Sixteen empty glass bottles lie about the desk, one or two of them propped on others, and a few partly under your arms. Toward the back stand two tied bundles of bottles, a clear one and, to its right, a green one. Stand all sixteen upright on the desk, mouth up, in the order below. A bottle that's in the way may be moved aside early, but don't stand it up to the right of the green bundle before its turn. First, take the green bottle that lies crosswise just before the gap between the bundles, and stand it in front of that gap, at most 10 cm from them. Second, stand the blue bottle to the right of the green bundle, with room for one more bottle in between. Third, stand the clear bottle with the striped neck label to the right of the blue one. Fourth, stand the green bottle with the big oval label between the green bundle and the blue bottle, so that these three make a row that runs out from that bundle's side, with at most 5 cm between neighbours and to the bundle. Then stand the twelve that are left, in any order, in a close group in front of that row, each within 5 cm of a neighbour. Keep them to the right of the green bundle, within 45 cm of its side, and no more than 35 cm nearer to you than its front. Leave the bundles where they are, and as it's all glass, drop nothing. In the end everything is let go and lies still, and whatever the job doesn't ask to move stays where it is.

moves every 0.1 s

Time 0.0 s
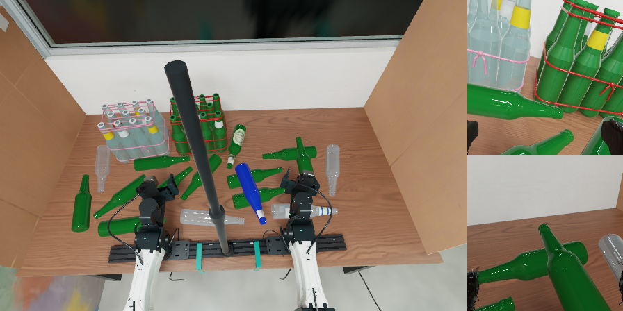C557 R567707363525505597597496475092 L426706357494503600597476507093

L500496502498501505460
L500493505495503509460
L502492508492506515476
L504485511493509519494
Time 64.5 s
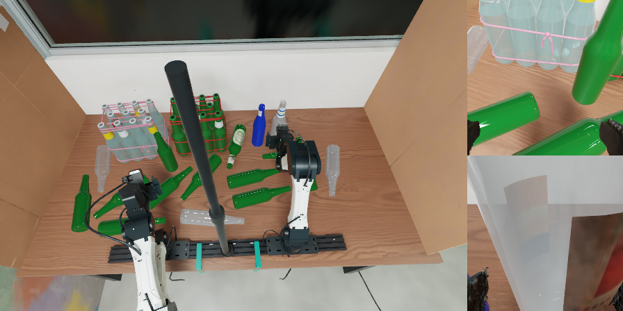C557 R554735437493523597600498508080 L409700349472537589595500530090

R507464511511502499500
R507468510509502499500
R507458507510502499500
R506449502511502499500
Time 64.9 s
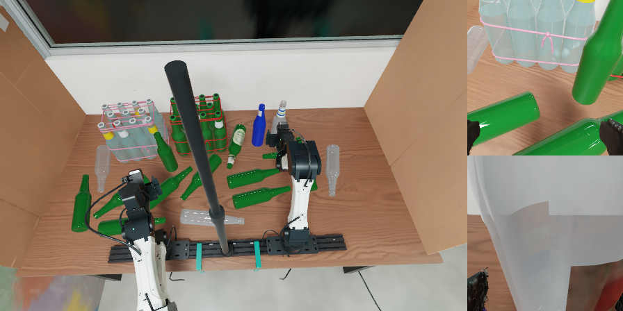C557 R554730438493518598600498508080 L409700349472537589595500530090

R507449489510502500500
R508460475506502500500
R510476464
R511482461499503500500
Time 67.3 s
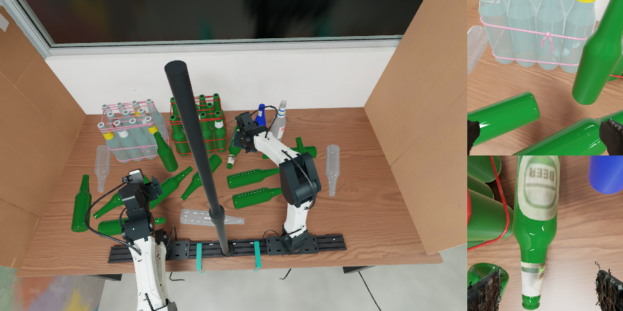C557 R510717404488585551596522485063 L409700349472537589595500530090

R487507499492503503500
R485508498492502502500
R486508498493501502500
R488507499493501502500
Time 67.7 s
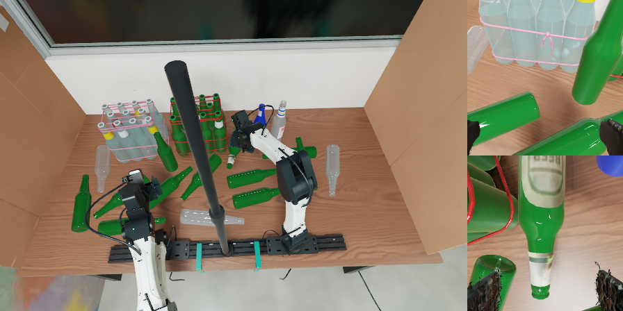C557 R507718402487588545596523482063 L409700349472537589595500530090

R489507499494502501500
R489508499494501501500
R490508498494501501500
R493507500495501501500
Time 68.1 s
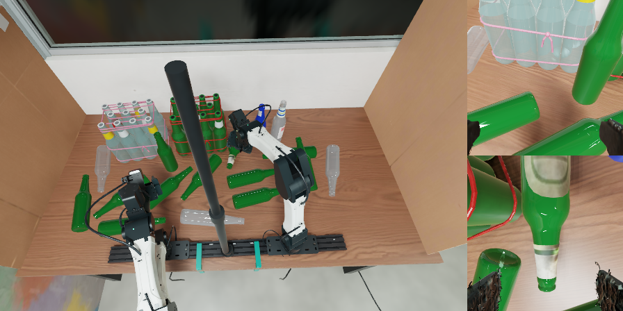C557 R504718401487591540595523479063 L409700349472537589595500530090

R495506501497501500500
R496505501
R497506501
R498506501
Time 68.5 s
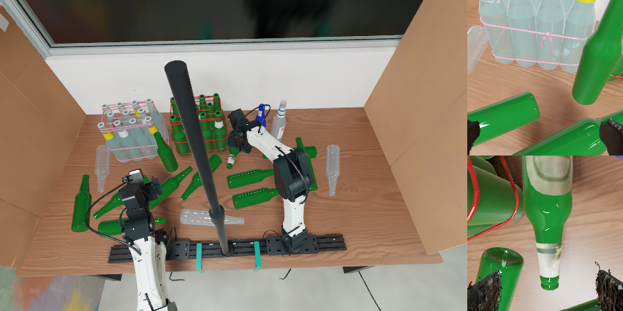C557 R503718401486591540595524478063 L409700349472537589595500530090

R498506501
R499505501
R499502501
hold
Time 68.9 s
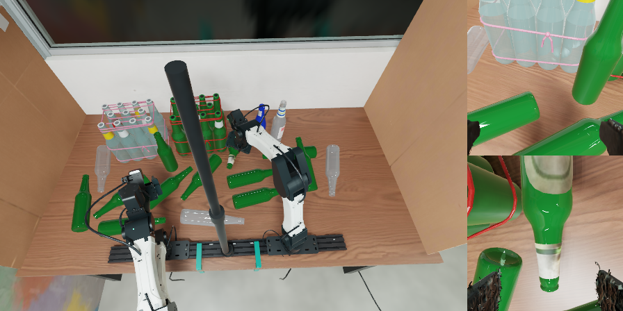C557 R503719401487591538595523478063 L409700349472537589595500530090

hold
hold
hold
R499515495499500499500
R498529490497500498500
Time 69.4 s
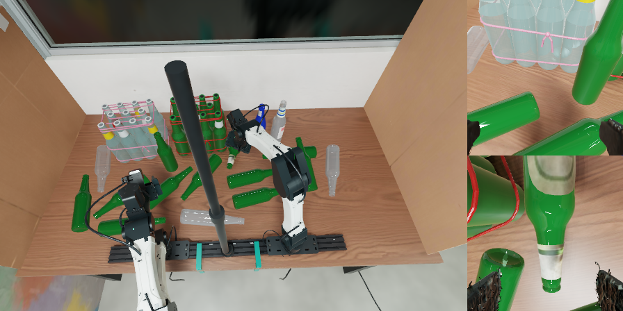C557 R502720401486591539595524479063 L409700349472537589595500530090

R498543485495499497500
R500555482493500496500
R499556485495500496500
R502540488496501497500
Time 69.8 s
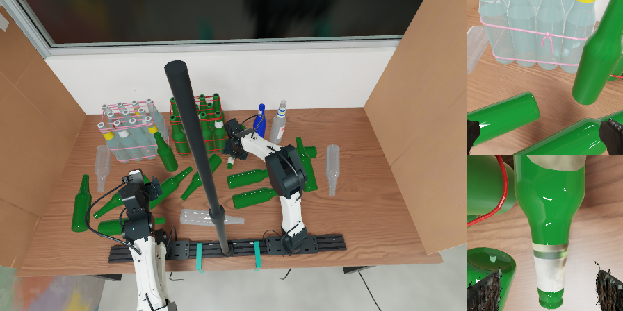C557 R499731399486592537595523480063 L409700349472537589595500530090

R503535491497501497500
R504532496498501498500
R504534496497501497500
R505533496497501497500
